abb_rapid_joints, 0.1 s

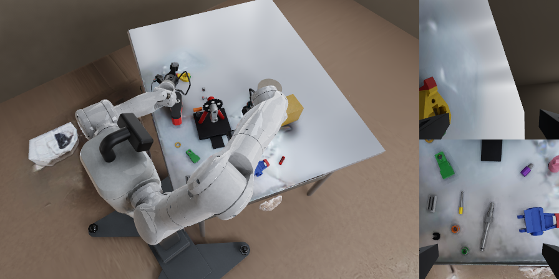R joints 64 -70 -65 -93 90 38 65, 391 -122 334, -5 21 -98, 94 -32 -12, 89. L joints -83 51 93 -106 -105 -52 38, 470 508 132, 66 69 -29, 34 7 94, 83. Camera -6 -449 1199, 30 41 -86, 81 -59 0
T_ROB_R: MoveAbsJ [64.4,-70.1,-65.4,-93.4,89.9,37.8,64.7], vmax, fine, tool0;
T_ROB_R: g_MoveTo 89.0;
T_ROB_L: MoveAbsJ [-83.5,51.1,92.8,-106.2,-105.3,-52.3,38.2], vmax, fine, tool0;
T_ROB_L: g_MoveTo 82.6;

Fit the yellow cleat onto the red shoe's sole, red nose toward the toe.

T_ROB_L: MoveAbsJ [-87.3,58.0,86.6,-105.0,-104.6,-47.8,44.4], vmax, fine, tool0;
T_ROB_L: g_MoveTo 82.2;
